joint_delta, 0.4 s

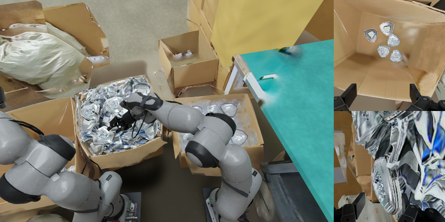R joints 43 24 3 -105 79 128 -28, 390 319 601, -28 82 -50, 14 -48 -86, 64. L joints 60 5 -10 -85 8 93 110, 350 790 823, -6 11 -99, -87 -50 -1, 88. Camera -107 -7 1551, 54 0 -84, -5 -100 -3

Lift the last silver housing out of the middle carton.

R511539510527526535474501 L500501500500501503500499
